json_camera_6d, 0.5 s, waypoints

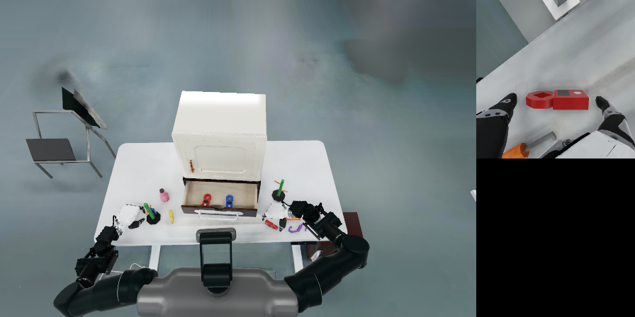R 161 314 1303, -5 69 72, -84 -42 35, 84, tips 11 88 202, 9 196 210, -5 121 139, -23 127 137, -41 133 146. L -443 272 1290, 35 25 90, 10 -97 23, 22, tips 4 112 199, 6 163 204, 14 120 137, 31 123 129, 49 129 136. Camera 1267, 1 -57 -82
{"right": {"position": [0.161, 0.314, 1.303], "rotation": [-0.544, 0.588, -0.598, -0.838, -0.420, 0.350], "gripper": 0.084, "thumb": [0.011, 0.088, 0.202], "index": [0.009, 0.196, 0.210], "middle": [-0.005, 0.121, 0.139], "ring": [-0.023, 0.127, 0.137], "little": [-0.041, 0.133, 0.146]}, "left": {"position": [-0.443, 0.272, 1.290], "rotation": [-0.933, -0.014, 0.360, 0.103, -0.968, 0.228], "gripper": 0.022, "thumb": [0.004, 0.112, 0.199], "index": [0.006, 0.163, 0.204], "middle": [0.014, 0.120, 0.137], "ring": [0.031, 0.123, 0.129], "little": [0.049, 0.129, 0.136]}}

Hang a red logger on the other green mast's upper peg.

{"right": {"position": [0.161, 0.317, 1.304], "rotation": [-0.547, 0.588, -0.596, -0.836, -0.421, 0.352], "gripper": 0.018, "thumb": [0.010, 0.097, 0.204], "index": [0.009, 0.185, 0.212], "middle": [-0.005, 0.121, 0.139], "ring": [-0.023, 0.127, 0.137], "little": [-0.041, 0.133, 0.146]}, "left": {"position": [-0.443, 0.272, 1.290], "rotation": [-0.933, -0.015, 0.361, 0.103, -0.969, 0.226], "gripper": 0.028, "thumb": [0.004, 0.112, 0.199], "index": [0.006, 0.163, 0.203], "middle": [0.014, 0.120, 0.137], "ring": [0.031, 0.123, 0.129], "little": [0.049, 0.129, 0.136]}}
